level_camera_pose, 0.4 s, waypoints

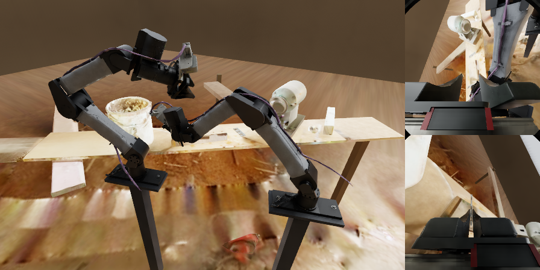R -105 489 875, -20 19 96, 68 -68 28, 5. L -36 255 706, 86 38 35, 5 61 -79, 43. Camera 586, 0 53 85, 100 0 0
R474622469480519596568432528005 L491564426586538535505561421043

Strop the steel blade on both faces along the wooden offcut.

R510621482526523594580440493000 L491564427586538535505561421044
